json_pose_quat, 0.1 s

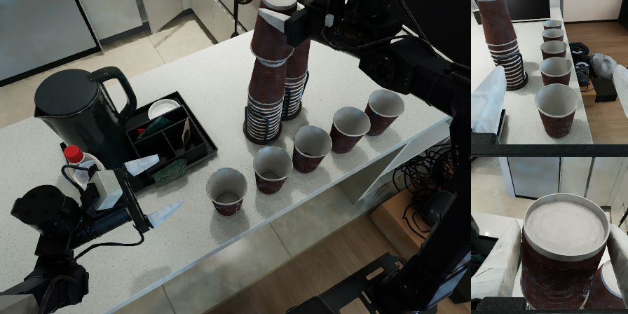R 497 -294 381, 95 26 -18, 27 -96 1, 65. L 341 13 252, 4 -100 0, -100 -4 -7, 85. Camera 81 18 736, 44 -24 -87, -47 -88 0
{"right": {"position": [0.497, -0.294, 0.381], "rotation": [0.084, -0.761, -0.108, -0.635], "gripper": 0.065}, "left": {"position": [0.341, 0.013, 0.252], "rotation": [0.472, 0.492, -0.509, 0.526], "gripper": 0.085}}

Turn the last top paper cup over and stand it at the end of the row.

{"right": {"position": [0.495, -0.290, 0.382], "rotation": [0.088, -0.760, -0.114, -0.634], "gripper": 0.062}, "left": {"rotation": [0.448, 0.466, -0.531, 0.548], "gripper": 0.086}}
